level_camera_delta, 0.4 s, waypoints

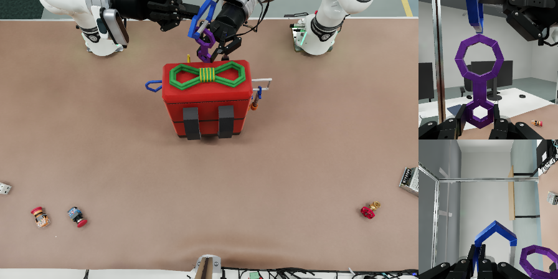R -41 412 437, 97 0 -25, -1 100 0, 8. L -18 577 458, -49 0 -87, -87 0 49, 38. Camera 1039, -2 94 33, 100 2 0

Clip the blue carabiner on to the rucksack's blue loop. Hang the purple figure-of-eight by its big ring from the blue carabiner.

R496540500500500500492 L502503502500500499462
